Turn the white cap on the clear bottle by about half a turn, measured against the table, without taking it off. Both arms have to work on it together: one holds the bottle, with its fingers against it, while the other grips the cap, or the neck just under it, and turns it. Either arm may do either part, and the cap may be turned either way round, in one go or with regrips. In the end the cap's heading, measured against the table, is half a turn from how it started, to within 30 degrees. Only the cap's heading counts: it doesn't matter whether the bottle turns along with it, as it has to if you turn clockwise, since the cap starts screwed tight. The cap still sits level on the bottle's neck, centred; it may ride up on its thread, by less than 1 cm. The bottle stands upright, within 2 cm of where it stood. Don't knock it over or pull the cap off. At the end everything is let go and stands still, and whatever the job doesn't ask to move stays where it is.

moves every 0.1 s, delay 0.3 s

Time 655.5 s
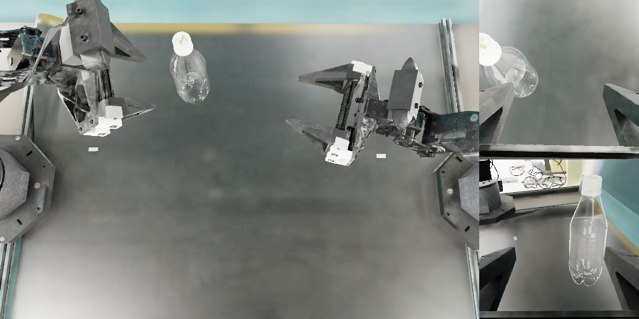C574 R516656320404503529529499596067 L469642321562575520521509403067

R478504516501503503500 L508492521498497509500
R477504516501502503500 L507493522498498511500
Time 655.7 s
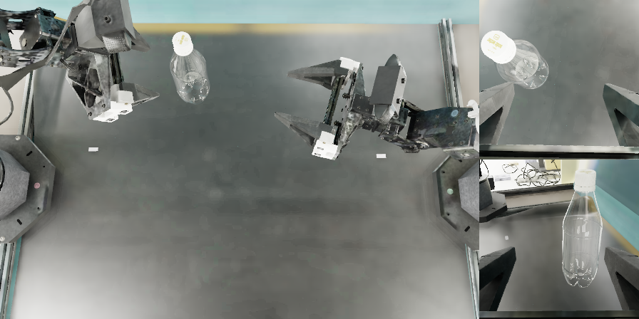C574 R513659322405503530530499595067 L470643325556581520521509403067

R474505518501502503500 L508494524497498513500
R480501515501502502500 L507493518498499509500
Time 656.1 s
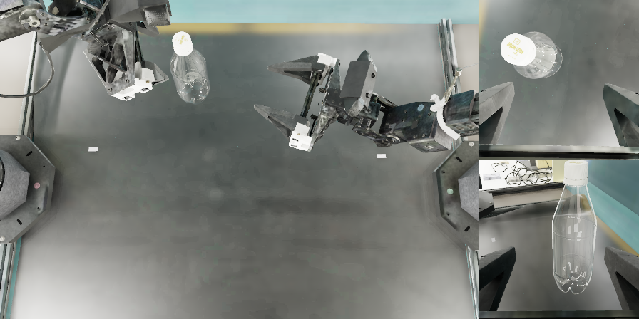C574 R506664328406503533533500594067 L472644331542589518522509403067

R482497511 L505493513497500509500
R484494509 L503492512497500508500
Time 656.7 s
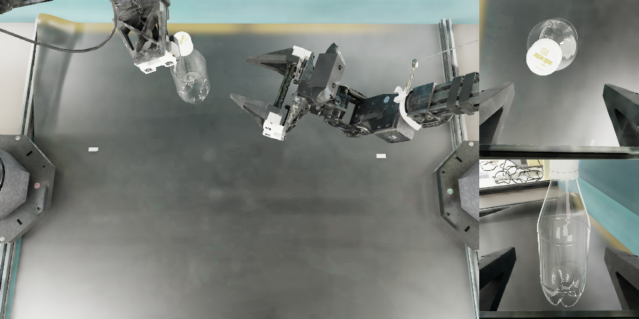C574 R498668333406503535535499594067 L474647339521597510520506402067

R491490503 L501491503498502506500
R490489504501500503500 L501492503497502507500
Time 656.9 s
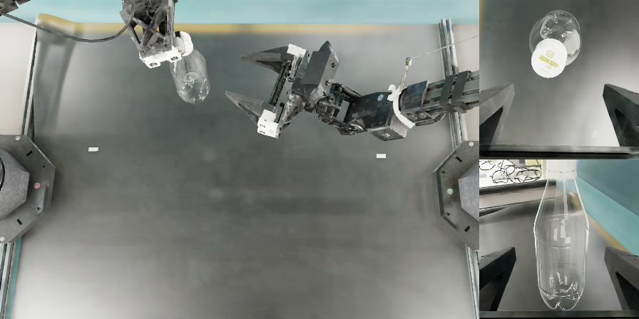C574 R496669335407504536536500593067 L475648340516598508519504402067

R491488502501500503500 L500491503498501505500
R492488502501500503500 L500490502497502507500
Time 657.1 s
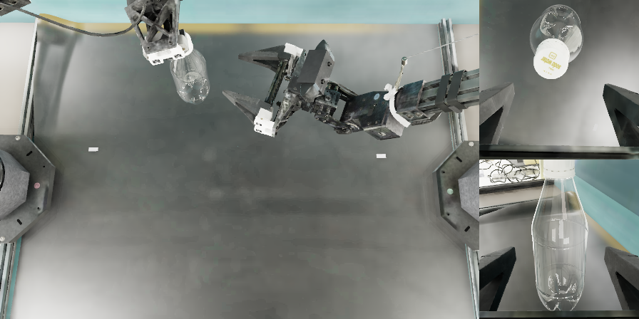C574 R495669335407504536536500593067 L475649340511599505518503402067

R493487502501500503500 L499489501496503509500
R494487501501500503500 L499489500498502505500
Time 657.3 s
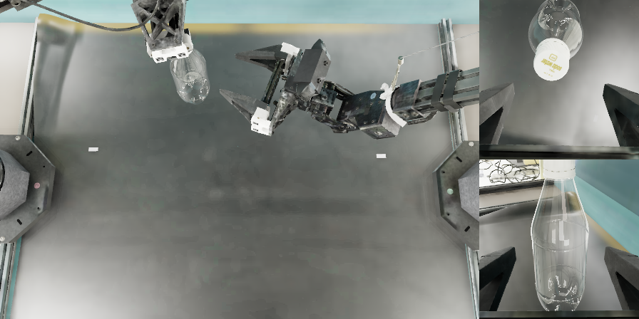C574 R493669336407504536536500593067 L475650341503600502516501401067

R496487500501500503500 L499487500
R497488500 L500486499
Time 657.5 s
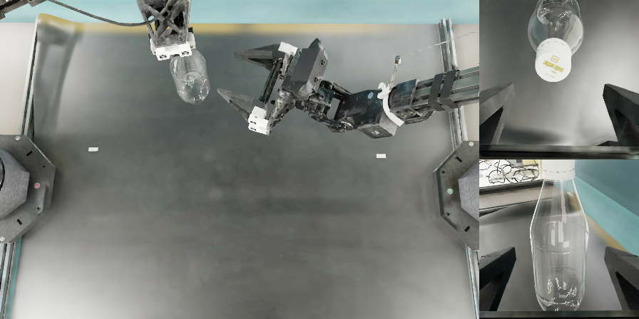C574 R493669336407504536536500593067 L475650341498600499515499401067

R497487500501499503500 L501486500501500497500
R497487499501499503500 L500486499501500497500
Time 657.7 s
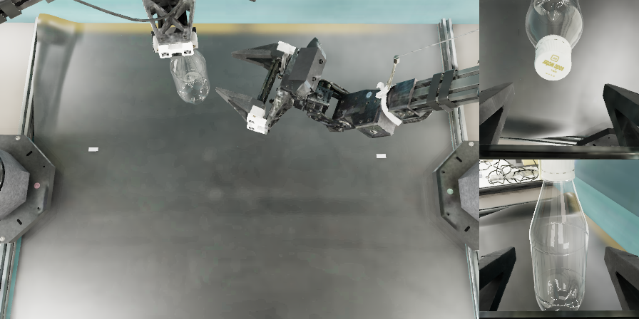C574 R492669336407504536537500593067 L475651341495600498514499401067

R498488500 L500487499502500497500
R499489500 L500488499502500497500
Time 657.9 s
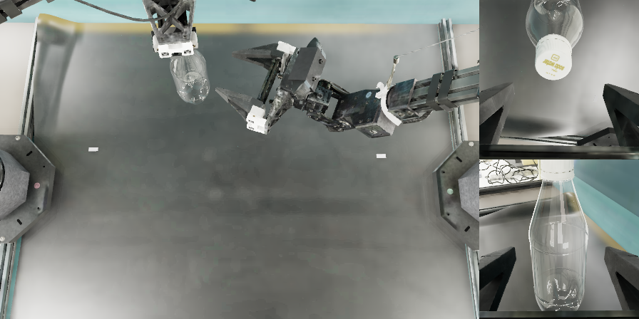C574 R492669336407504536536500593067 L475650341495600498514499401067

R499491500 L500489499
R500493500 L500491500
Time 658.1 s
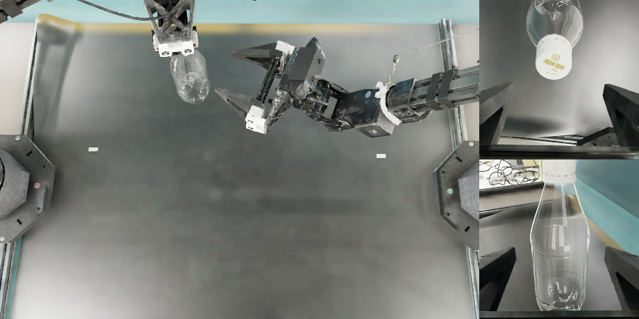C574 R492668336407503536536500593067 L475650341495600498514499401067

R500495500 L499495500
L499498500
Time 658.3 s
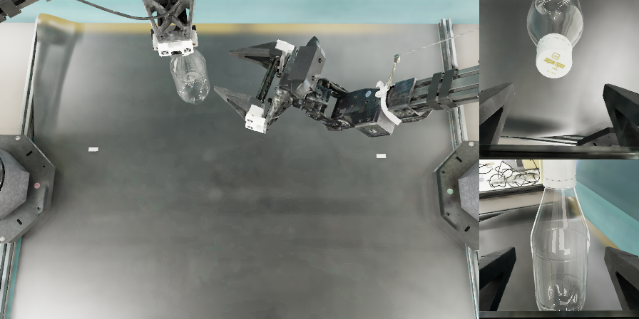C574 R492667336407502536536500593067 L475649341496600499514499401067

hold
hold
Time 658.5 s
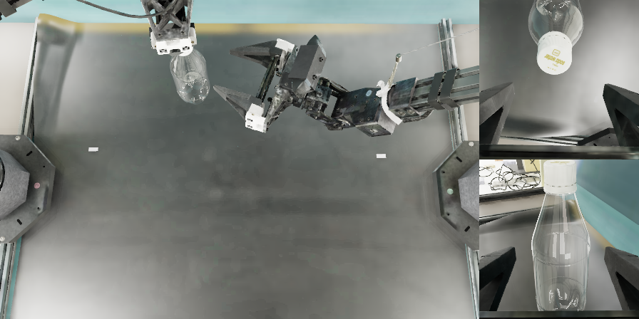C574 R492666336407501536536500593067 L475648341497600499514500401067

hold
hold
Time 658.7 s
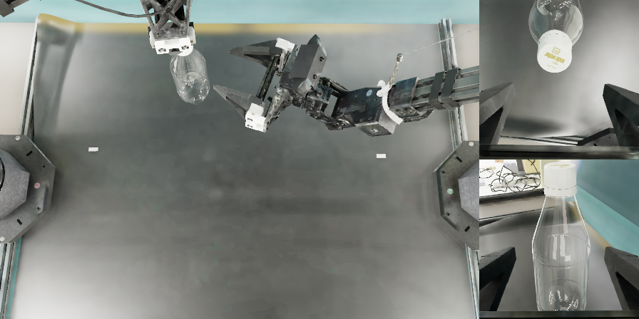C574 R492666336407501536536500593067 L475647341497600499514500401067

R492502503 L503504501499500500485
R482501507 L505508503499500501485
R473505511 L506515504499500501492
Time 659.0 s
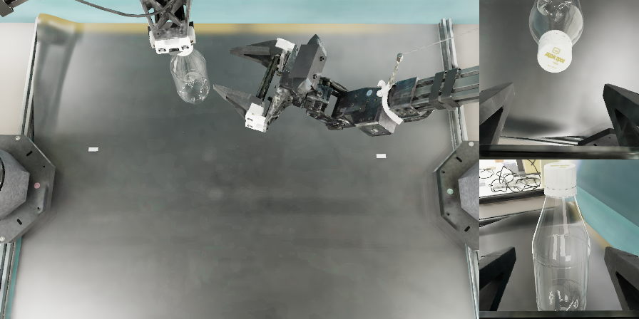C574 R491666336407501536536500593067 L475647341498600499514500401064

R470510512 L507520503
R476510511 L505521502
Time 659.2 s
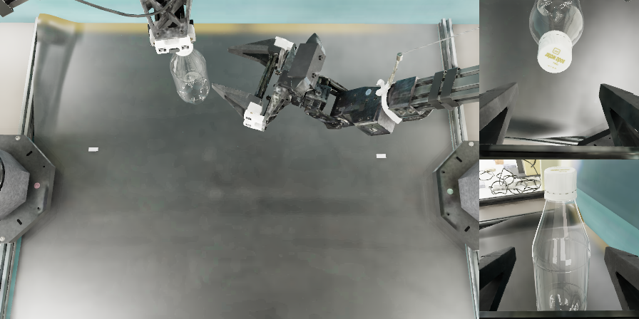C574 R489664337407500536536500593067 L475647341498600500514500401054

R480511508 L502522501
R481510507500501498500 L501522500498501503500
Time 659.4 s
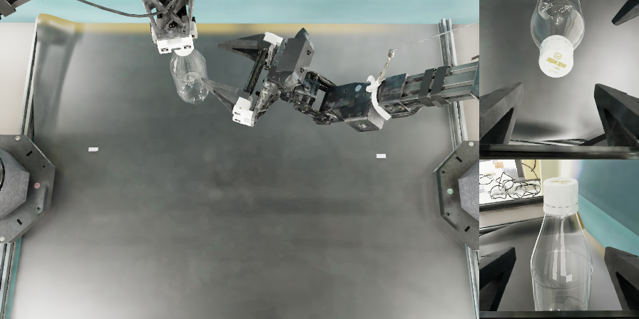C574 R484665339407500536536500593067 L476648342499600500514500401053

R483510507 L500521500498500503500
R487509504 L500519499498500503500
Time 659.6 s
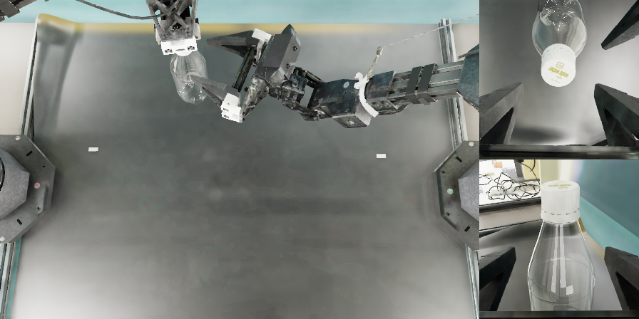C574 R480665341407500536536500593067 L477650342500600500514501401053

R490509504 L499517499498500503500
R491508503 L499517500498500503500
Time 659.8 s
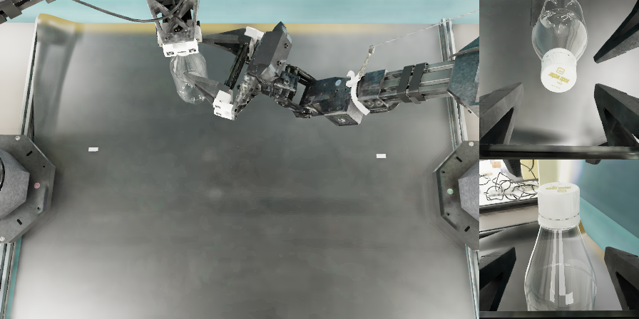C574 R478666342407500536536501593067 L477652343499600500514500401053

R490508502 L499517499498501503500
R491508502 L499516499498501503500
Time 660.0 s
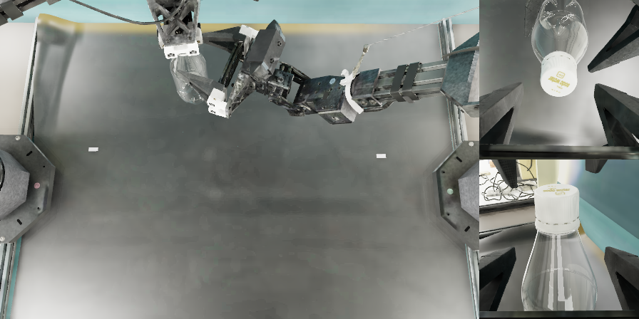C574 R476666343407501537537501593067 L477653343499600500514500401053

R493508501 L499514499498500503500
R494508501 L499514499498500503500
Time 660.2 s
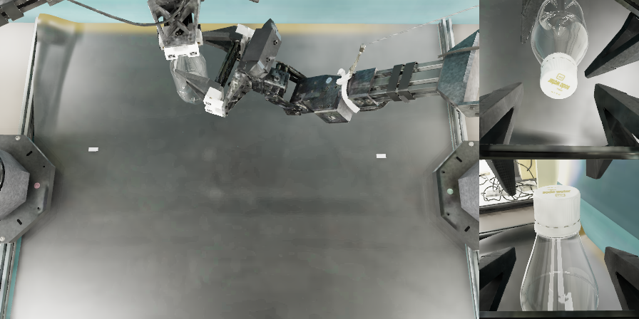C574 R474666343407501537537501593067 L477654343499600500514500401053

R494508501 L499515499498500503500
R495508500 L499515499498500503500
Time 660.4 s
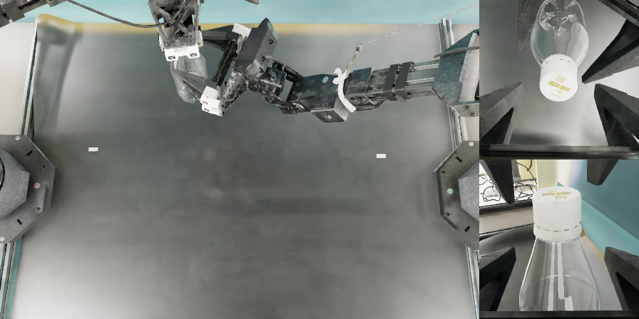C574 R473666344407501537537501593067 L477654343499600500514500401053

R497508500 L500513499498500503500
R498506500 L500512499498501502500
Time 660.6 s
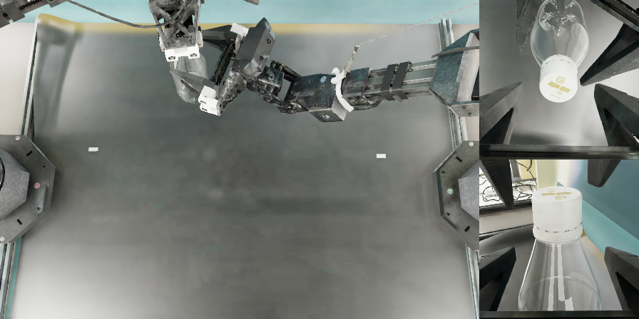C574 R473667344407501537537501593067 L477655343499600500514500401053

R498507499 L499512499498500503500
R498506499 L499511499498500503500
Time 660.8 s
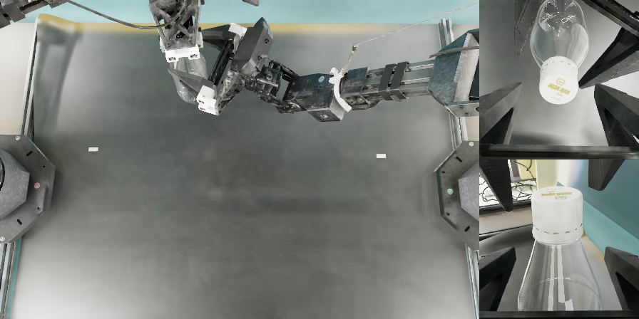C574 R472667344407501537537501593067 L477655343499600500514500401053

R498506499 L499509500
R499505500 L499505499
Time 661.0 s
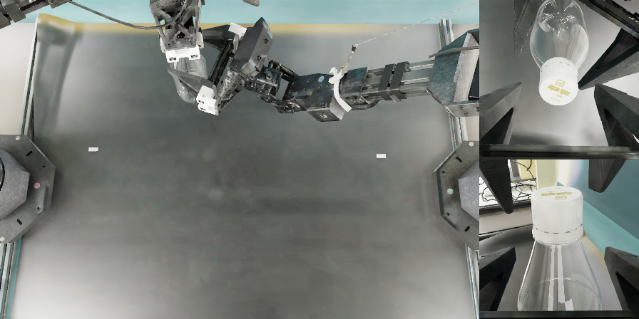C574 R472667344407501537537501593067 L477656343498600500514500401053

R500504500 L499502499
hold
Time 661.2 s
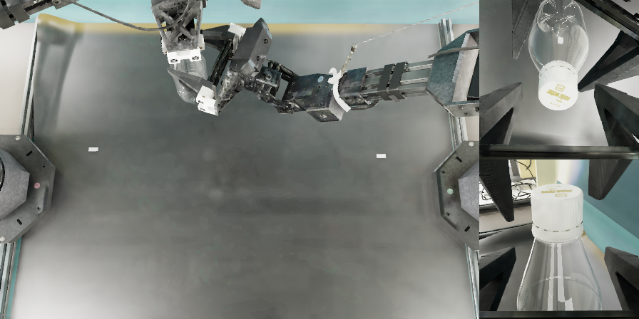C574 R472668344407501537537500593067 L477657343497600499514499401053

hold
hold
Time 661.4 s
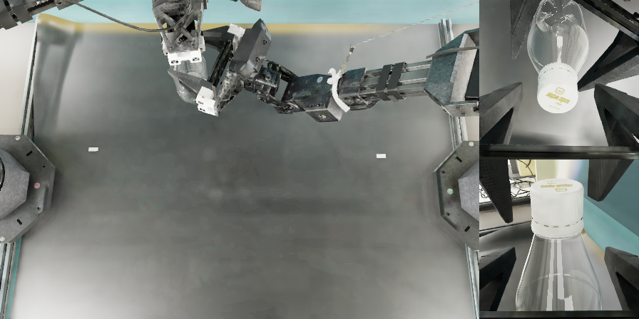C574 R472668344407502537537500593067 L477658342497600499514499401053

hold
R499500498501500500492 L499500501
